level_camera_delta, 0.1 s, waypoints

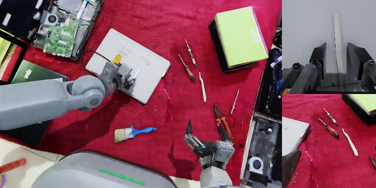R 215 524 -35, 12 58 81, 99 0 -15, 101. L -41 711 157, 40 85 34, 80 -14 -58, 31. Camera 758, 0 99 11, 100 0 0

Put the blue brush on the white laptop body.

L500450470500500500509
